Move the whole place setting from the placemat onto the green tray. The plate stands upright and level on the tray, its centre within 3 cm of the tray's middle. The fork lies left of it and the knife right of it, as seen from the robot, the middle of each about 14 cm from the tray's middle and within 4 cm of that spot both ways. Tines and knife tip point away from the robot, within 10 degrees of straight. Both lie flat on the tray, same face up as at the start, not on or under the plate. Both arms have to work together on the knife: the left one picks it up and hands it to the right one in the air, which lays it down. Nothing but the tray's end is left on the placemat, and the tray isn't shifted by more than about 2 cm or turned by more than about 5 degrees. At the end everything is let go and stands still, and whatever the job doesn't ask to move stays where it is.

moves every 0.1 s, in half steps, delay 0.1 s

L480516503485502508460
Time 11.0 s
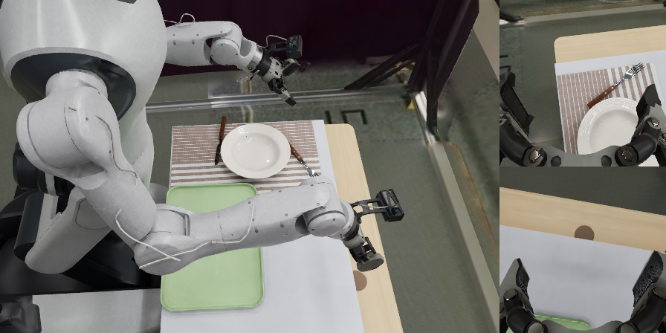C554 R569756376555583511521499402121e457710357 L536749498582557491490499400121e406711500

L459532508472502516460
L448542520469500521460
L448542518467500519460
L450540518467502519460
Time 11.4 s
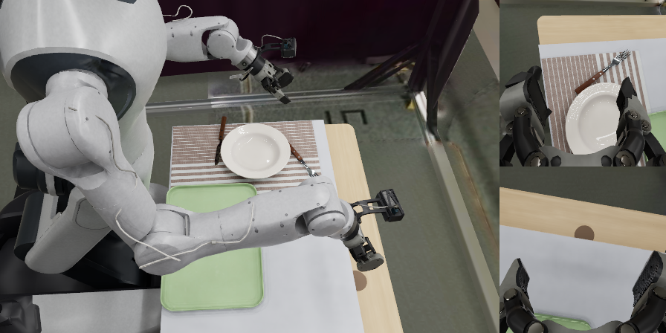C554 R569756376555583511521499402121e457710357 L529755498575562478490478403072e405710501

L448542518467502521465
L448542520469502521481
L448542518469502521492
L448542518467500521500
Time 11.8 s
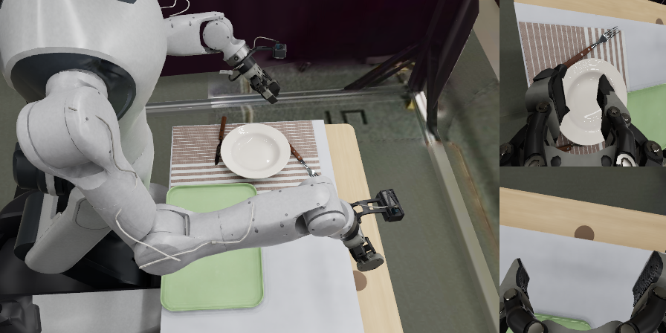C554 R569756376555583511521499402121e457710357 L519763500565565460492453412031e404709504

L450540518467500519500
L452540517467502519500
L452540517467502519500
L452538517467502519500
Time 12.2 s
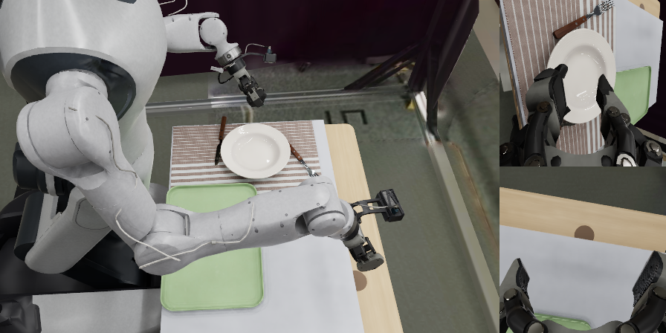C554 R569756376555583511521499402121e457710357 L508771502555561443499432426031e405709509

L452538517467502521500
L472524514482500513500
L477520512485500510500
L475520506479502511500e516490536
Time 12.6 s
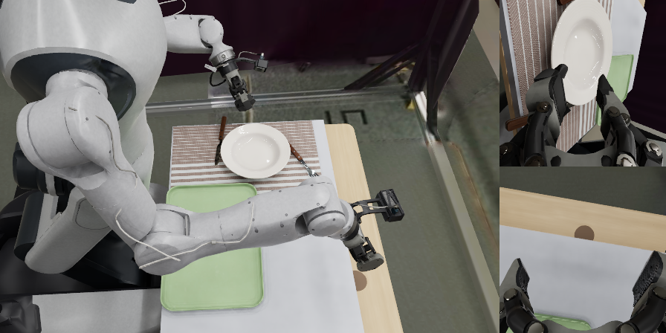C554 R569756376555583511521499402121e457710357 L500777504548555431507420441031e409708514

L469526511480500513500e519486544
L481518509491502507500
L484514504491502505500
L486510502489502506500
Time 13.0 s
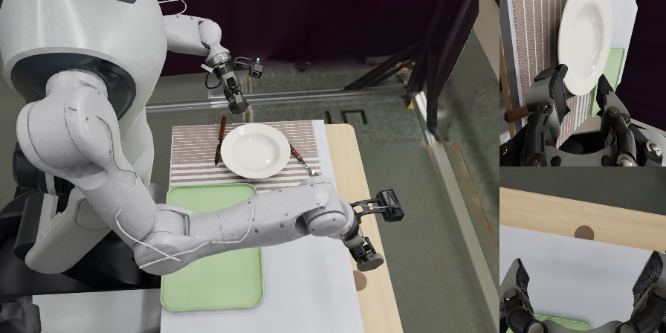C554 R569756376555583511521499402121e457710357 L495780505544549424511414451031e412706520

L485512506491500507500e512490528
L489508506493500505500e511486531
L485512506493502505500
L486512502491502505500
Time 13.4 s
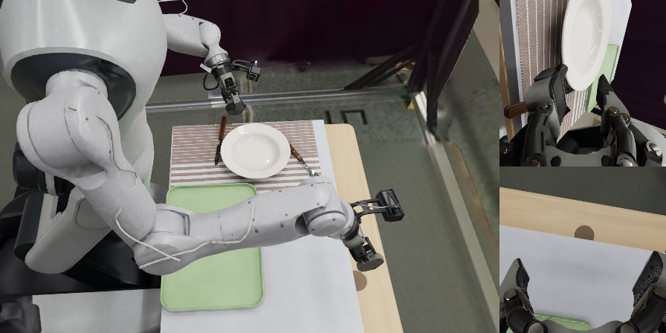C554 R569756376555583511521499402121e457710357 L492783505542545421515411457031e415705523

L488508504493500505500
L493506505494500503500e511490521
L496502503e507490521
L496504503
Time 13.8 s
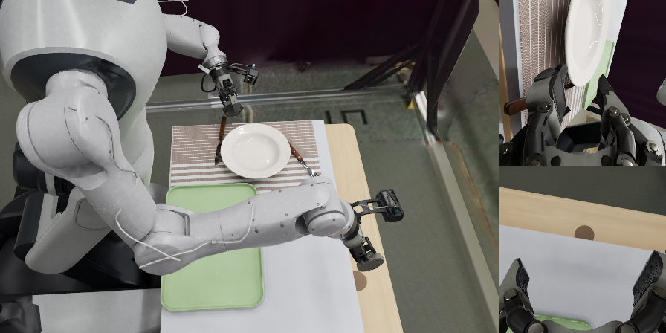C554 R569756376555583511521499402121e457710357 L491784506541543419517410461031e417704525

hold
hold
hold
L506526489
L511552476
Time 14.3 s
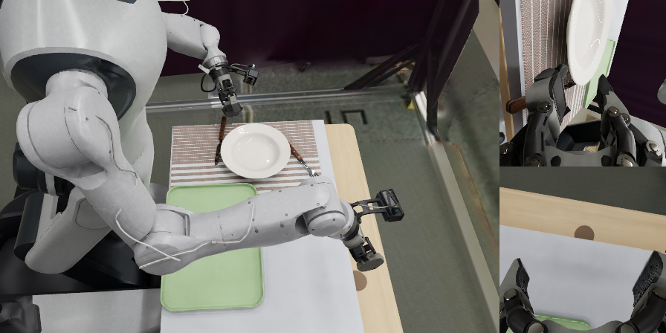C554 R569756376555583511521499402121e457710357 L491785506541543419517410460031e419704525

L508538474
L515522467498500502491
L520520459500500500491
L523518442500500500494
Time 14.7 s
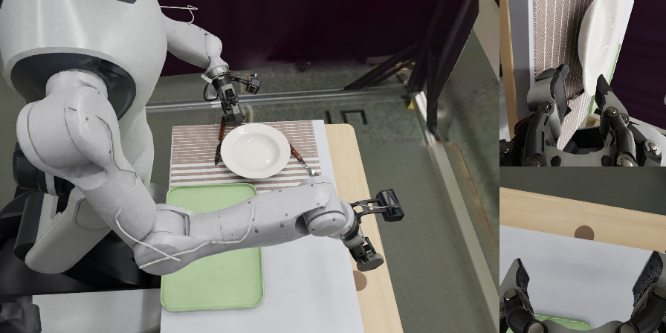C554 R569756376555583511521499402121e457710357 L494792500541543420517410460023e426706522

L524514444
L516508461e513502492
L508506474e514500498
L499506492500502500478
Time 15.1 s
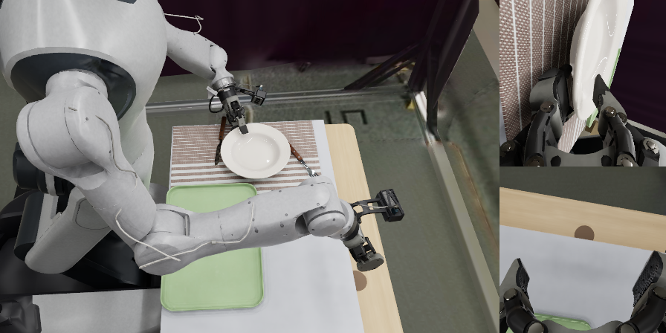C554 R569756376555583511521499402121e457710357 L497794492541543420517410460022e428707519

L500502498500502500478
L500500498500502500488
L500500498500500500494
L500500498500500500494
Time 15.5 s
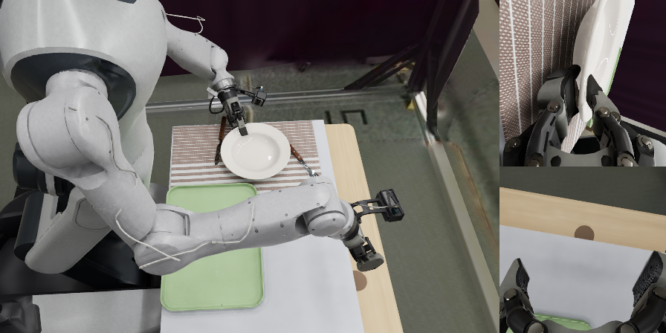C554 R569756376555583511521499402121e457710357 L497795492541543419517410460006e428707519

L500500498500500500494
L500480498
L500458500
L498446502
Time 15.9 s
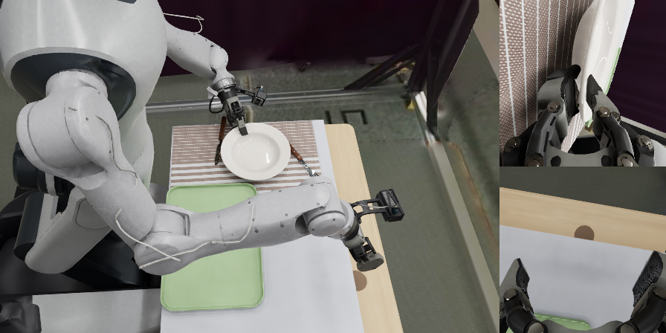C554 R569756376555583511521499402121e457710357 L497792491540544419518410460006e425707520

L500442502
L502464500
L502484502
L502496502
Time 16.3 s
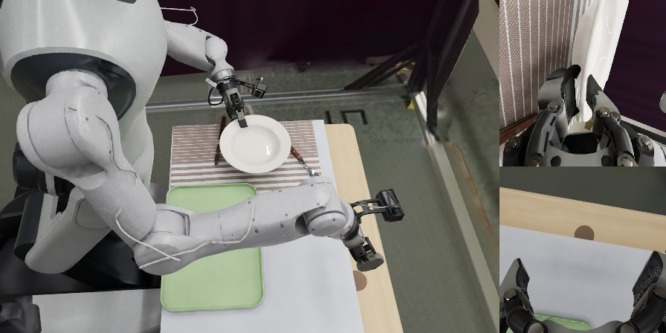C554 R569756376555583511521499402121e457710357 L497785491540544419517410460006e417706522

L504496501
L504496501
L504496501
L504496501
L502496500
L502498500
hold
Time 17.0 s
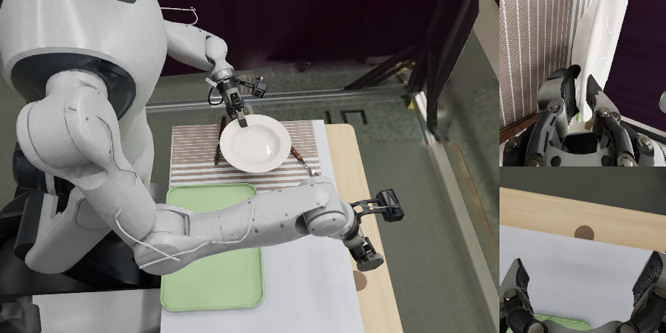C554 R569756376555583511521499402121e457710357 L497784491540543419517410460006e417706522

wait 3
L492500471500506500495
L483498442500512500495
L476498421498514502495
L483500444498508502495
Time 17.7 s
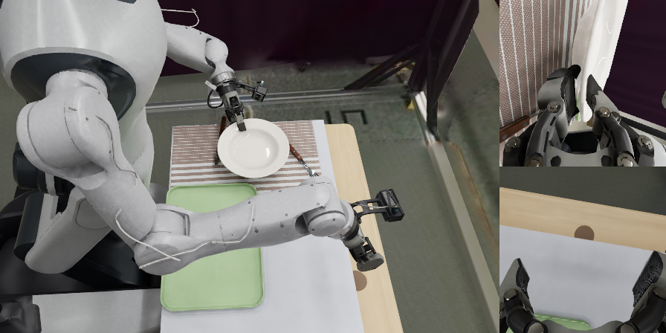C554 R569756376555583511521499402121e457710357 L495784485537544418515410459006e416706521

L484500448498508500495
L480500438500512500495
L475498419498514500495
L483498444498510500494
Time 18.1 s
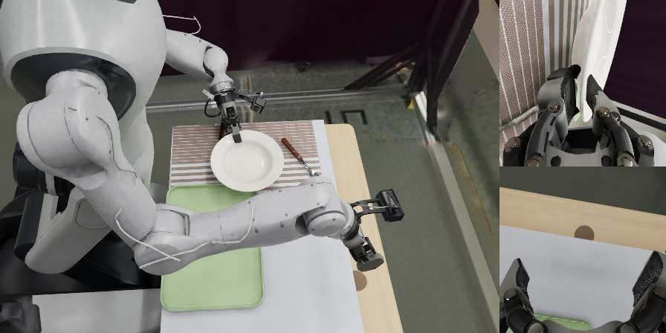C554 R569756376555583511521499402121e457710357 L492784474531544415512410458006e414707518

L484498446500510500495
L480500436500512502495
L477496418498514500495
L483498444498508500494
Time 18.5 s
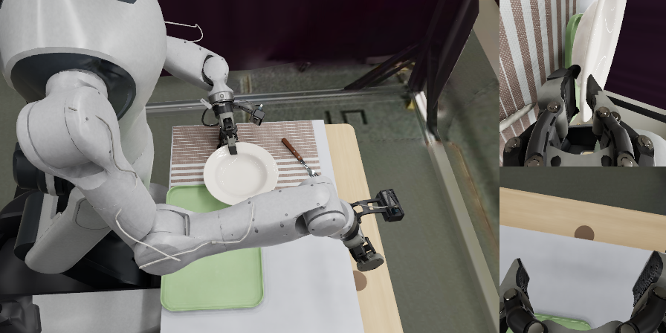C554 R569756376555583511521499402121e457710357 L489784463524544413509410457006e413708515

L484498448498508500495
L480500436500512500495
L475498419498514500495
L487496443498510500495
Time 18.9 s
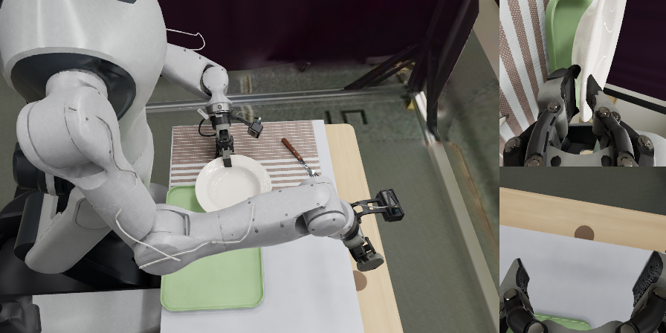C554 R569756376555583511521499402121e457710357 L485784451518544412506410457006e412709512

L486496448500510500495
L484496436500512500495
L477494418498514500495
L485494444498508500495
